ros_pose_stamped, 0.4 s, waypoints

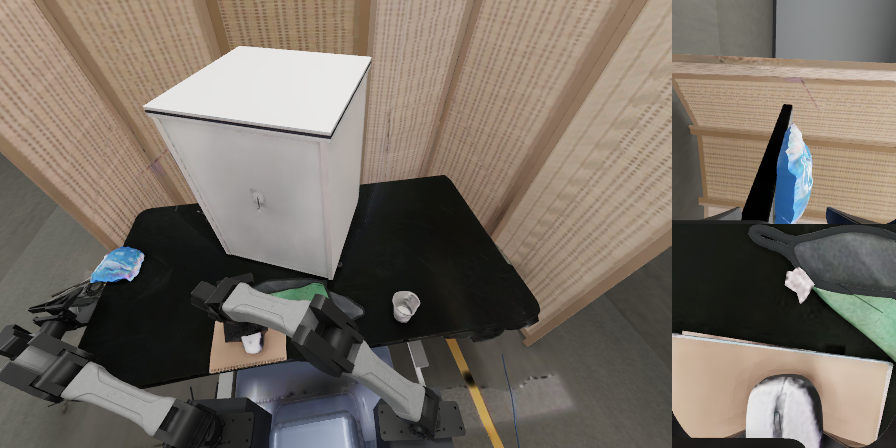R 213 181 31, 25 4 -97, 24 -97 2, 59. L 366 731 16, 99 9 -11, 11 5 99, 74. Camera -66 -52 817, 66 -2 -75, -5 -100 -1
right_pose: {position: {x: 0.2133, y: 0.1812, z: 0.0309}, orientation: {x: -0.985, y: -0.120, z: -0.125, w: 0.005}}
right_gripper: {position: 0.0590}
left_pose: {position: {x: 0.3662, y: 0.7312, z: 0.0163}, orientation: {x: 0.493, y: 0.560, z: 0.483, w: 0.458}}
left_gripper: {position: 0.0736}

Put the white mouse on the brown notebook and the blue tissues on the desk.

right_pose: {position: {x: 0.2135, y: 0.1827, z: 0.0326}, orientation: {x: -0.985, y: -0.119, z: -0.126, w: 0.010}}
right_gripper: {position: 0.0544}
left_pose: {position: {x: 0.3663, y: 0.7304, z: 0.0252}, orientation: {x: 0.496, y: 0.554, z: 0.483, w: 0.462}}
left_gripper: {position: 0.0740}
